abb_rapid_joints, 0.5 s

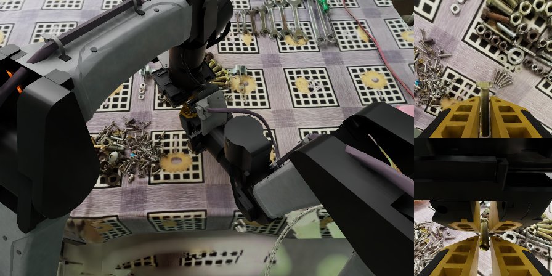R joints 30 108 27 72 -3 -1, 371 -3 90, 82 54 -17, 55 -84 0, 10. L joints -32 129 119 -77 -9 -65, 398 15 94, 13 12 -98, 55 -83 -3, 9. Camera 59 -16 546, 47 -4 -88, -3 -100 3
T_ROB_R: MoveAbsJ [30.4,108.3,26.9,71.6,-2.9,-0.7], vmax, fine, tool0;
T_ROB_R: g_MoveTo 10.1;
T_ROB_L: MoveAbsJ [-31.9,129.2,118.7,-76.7,-9.5,-64.8], vmax, fine, tool0;
T_ROB_L: g_MoveTo 9.4;

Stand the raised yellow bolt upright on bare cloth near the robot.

T_ROB_R: MoveAbsJ [30.3,101.1,27.2,58.7,-3.0,-0.5], vmax, fine, tool0;
T_ROB_R: g_MoveTo 0.0;
T_ROB_L: MoveAbsJ [-30.6,131.1,122.4,-80.3,-4.2,-63.8], vmax, fine, tool0;
T_ROB_L: g_MoveTo 1.8;
